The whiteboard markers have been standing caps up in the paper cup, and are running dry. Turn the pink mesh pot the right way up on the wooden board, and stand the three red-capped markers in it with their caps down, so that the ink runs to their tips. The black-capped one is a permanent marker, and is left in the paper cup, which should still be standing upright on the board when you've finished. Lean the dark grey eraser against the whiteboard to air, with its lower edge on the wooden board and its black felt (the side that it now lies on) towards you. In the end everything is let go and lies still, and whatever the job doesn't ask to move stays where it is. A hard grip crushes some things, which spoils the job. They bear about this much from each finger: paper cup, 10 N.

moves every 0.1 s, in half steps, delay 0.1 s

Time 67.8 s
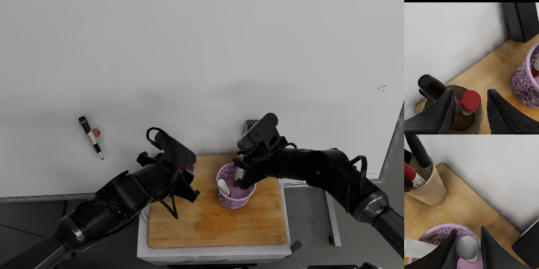C565 R517668313447575539569512572017 L487669312533574559581511442030

R501514490 L500494503
R501504490 L500488500501500498479
R502500489 L500484500501500498479
R502496489 L501454498501500498489
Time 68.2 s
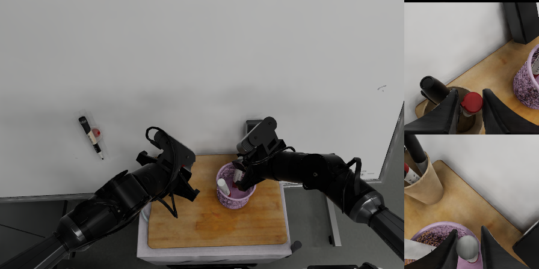C565 R517671314446575539569512572017 L487669312533573560581511442020

R502496489 L503424500501498498490
R502496489 L501434498498498499490
R503494487499500502519 L501430493498498499490
R506492487499500502519 L501424490
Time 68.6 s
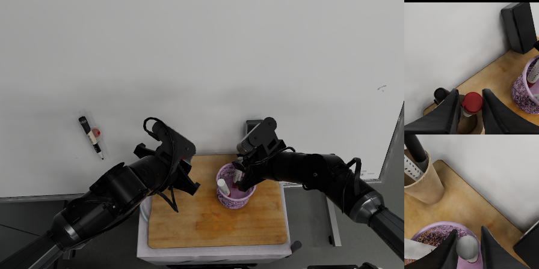C565 R517671313446574539569512572018 L487661313532573561582511443019

R505488488499500502514 L502410489
R515476483499502502500 L503406484501500490490
R522462474500504503500 L503412481503498484490
R526450470505512507500 L503434479505492473490
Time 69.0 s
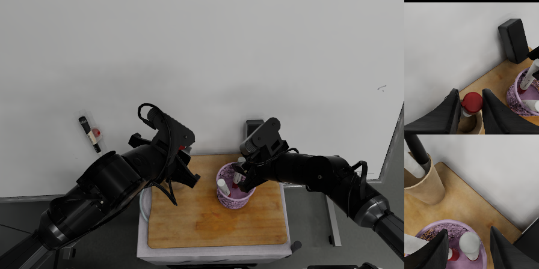C565 R518669312445573541569512571034 L487648313533571562583510445019

R528444468508520509500 L503450479509488465490
R521448473510528519500 L506466481510486455490
R512452481512532526500 L508474485511486451490
R506454490513532533500 L509476489512486450490
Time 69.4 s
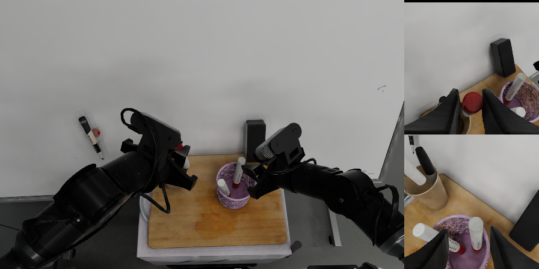C565 R522660308446567550576515563034 L487641310540563567587497450019

R504452495515532537500 L509474492511486448490
R501450498515528540500 L510472495509488447490
R502450501516526543500 L511472494509492447490
R502450501513522546500 L511470496508492446490
